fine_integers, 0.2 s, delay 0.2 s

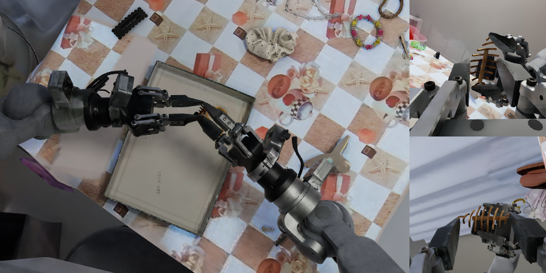R 363 -3 170, 48 86 17, -12 25 -96, 56. L 365 8 170, 22 -97 9, -91 -17 37, 29. Camera 145 -57 1107, 19 4 -98, 23 -97 0
36281,-337,16996,-13144,5036,-2299,5584,36470,772,16959,14053,-7347,11242,2874

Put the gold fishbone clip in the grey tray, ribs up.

36247,-319,16972,-13146,5040,-2290,4502,36475,759,16978,14059,-7353,11249,3929
